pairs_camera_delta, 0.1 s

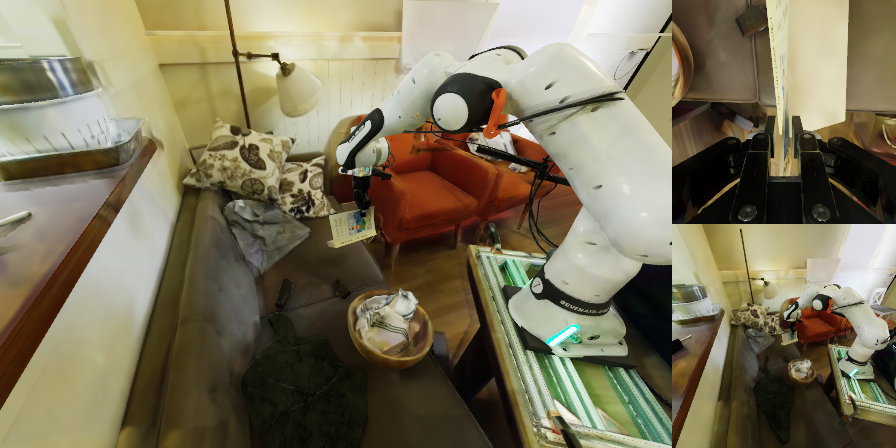R 109 -45 1039, 5 89 45, -29 -42 86, 15. Camera 900, 0 -79 -61

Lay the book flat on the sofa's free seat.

position x=-19 y=+18 z=+50 rotation rx=-1.0 ry=-0.6 rz=+2.1 grip=-15
